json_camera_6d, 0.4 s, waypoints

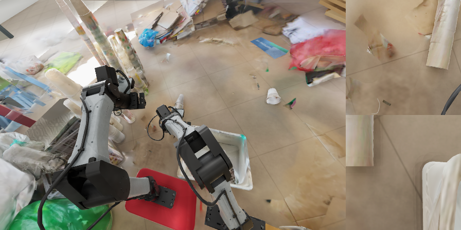R 36 74 783, 23 14 96, 97 7 -24, 96. L -179 -52 635, 15 4 99, 99 -7 -14, 98. Camera 948, -17 -49 -86
{"right": {"position": [0.036, 0.074, 0.783], "rotation": [0.099, -0.987, 0.124, 0.968, 0.066, -0.242], "gripper": 0.096}, "left": {"position": [-0.179, -0.052, 0.635], "rotation": [-0.063, -0.997, 0.054, 0.987, -0.070, -0.143], "gripper": 0.098}}

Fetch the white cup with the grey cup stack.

{"right": {"position": [-0.005, 0.057, 0.821], "rotation": [0.105, -0.994, 0.026, 0.961, 0.095, -0.260], "gripper": 0.096}, "left": {"position": [-0.183, -0.053, 0.631], "rotation": [-0.074, -0.996, 0.049, 0.985, -0.081, -0.153], "gripper": 0.098}}
